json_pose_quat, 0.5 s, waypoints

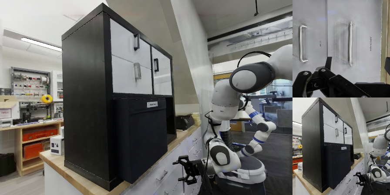R 670 -179 -90, 92 25 -31, 32 -1 95, 87. Camera 378 523 342, 57 -82 4, -82 -57 -5
{"arm": {"position": [0.670, -0.179, -0.090], "rotation": [0.336, 0.521, 0.618, 0.484], "gripper": 0.087}}

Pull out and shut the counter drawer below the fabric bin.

{"arm": {"position": [0.730, -0.153, -0.117], "rotation": [0.327, 0.527, 0.621, 0.479]}}
